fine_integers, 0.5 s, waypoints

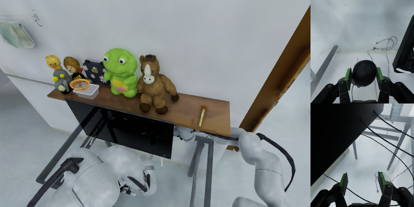R 595 50 58, -10 91 -41, 99 10 -1, 71. L 329 172 28, 24 -6 -97, 30 95 1, 57. Camera -76 39 1141, 70 -2 -71, -6 -100 -3
59511,4955,5767,-14197,-15691,-9160,7136,32902,17215,2765,4357,28606,-399,5672

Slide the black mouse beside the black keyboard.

59589,5186,5627,-14167,-15698,-9214,7155,28373,18839,2369,3679,28412,-514,1673
